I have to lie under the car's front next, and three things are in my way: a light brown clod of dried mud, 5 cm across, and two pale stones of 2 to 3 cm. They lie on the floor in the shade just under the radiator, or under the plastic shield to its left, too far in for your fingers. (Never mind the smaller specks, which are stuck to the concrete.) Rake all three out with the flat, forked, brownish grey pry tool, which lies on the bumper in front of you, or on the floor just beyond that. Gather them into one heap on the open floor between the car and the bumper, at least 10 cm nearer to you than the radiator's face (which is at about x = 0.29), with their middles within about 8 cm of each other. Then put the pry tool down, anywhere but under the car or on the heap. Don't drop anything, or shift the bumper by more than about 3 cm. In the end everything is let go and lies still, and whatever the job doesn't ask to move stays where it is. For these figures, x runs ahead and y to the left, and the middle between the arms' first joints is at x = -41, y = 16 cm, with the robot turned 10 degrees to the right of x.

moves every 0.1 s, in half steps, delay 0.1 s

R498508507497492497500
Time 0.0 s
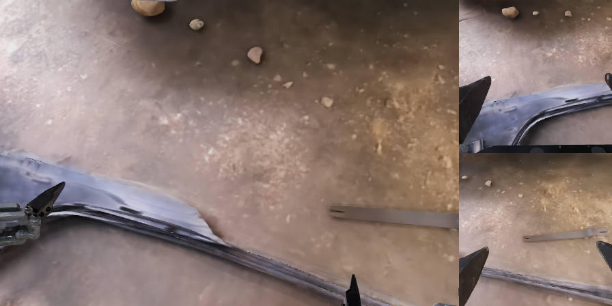C565 R543635281511560580599499487102e536577132 L446637312536559572589500455102e377581178

R498516513494484494500
R500532530484464485489
R498548541477448478489e638484584
R504554552473440473483e654474615
R499562551471436472489
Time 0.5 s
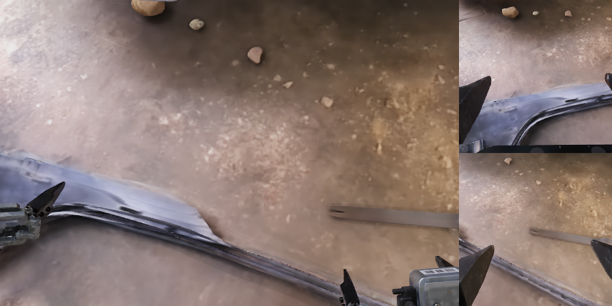C565 R541642287495569572598489517091e552576144 L446637312536559572589500455102e377581178

R500562553471434472484
R504564554471434472489
R509562554471436472484
R507562555471436472489
R508562557471436472484
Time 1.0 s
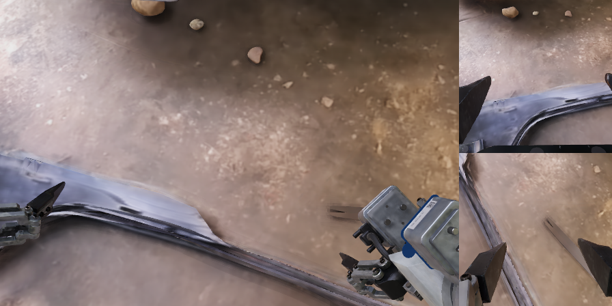C565 R538659301478589540561481577066e573568185 L446637312536559572589500455102e377581178

R507562555471436472489
R511558554473440473486
R511556549474444475491
R517542534481462481491
R518528521486478486495
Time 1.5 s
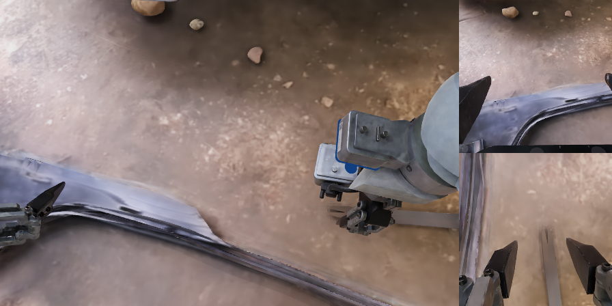C565 R536672313484598509511492599048e565563221 L446637312536559572589500455102e377581178

R521516505493490492500
R507504502
R506500500
R504500499
hold
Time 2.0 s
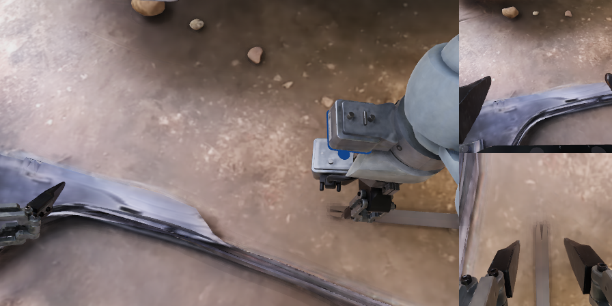C565 R538674313487599506506495600045e560562229 L446637312536559572589500455102e377581178

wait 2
R503518503500502500500
R504536505
R502564506500504500500
R505584502499506498500 Le472494516
R506572494497504499490 Le467492520
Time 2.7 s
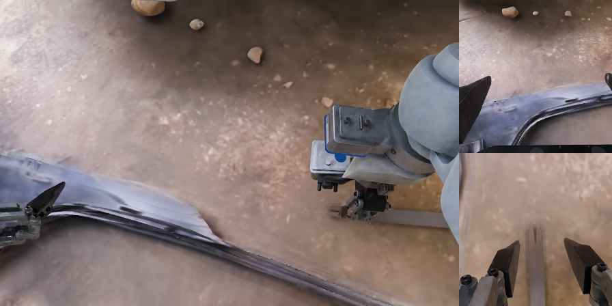C565 R538682316487599507507494600045e554563232 L446637312536559572589500455102e377581178

R511550490497504499490
R513530493497504499491
R505520496
R502514499500500500464 Le474494516
R501512496502500499465 Le473492518
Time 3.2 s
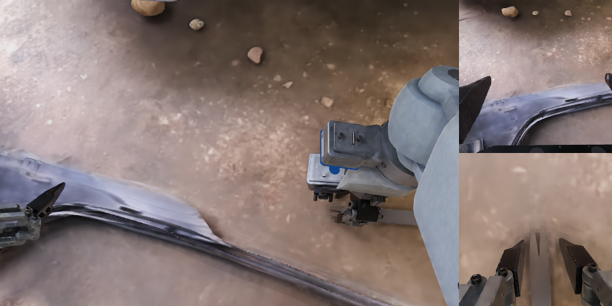C565 R539690316487599505509496600030e544565237 L446637312536559572589500455102e374580180

R500500500500500500476
R500500500500500500500 L500500500
R504498505
hold
hold
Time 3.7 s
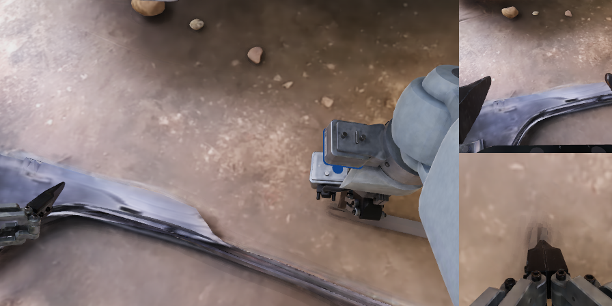C565 R540690316487599506509495599000e545565237 L446637312536559572589500455102e371579182

hold
hold
hold
hold
R497490499500506500516
R497480497500512500516
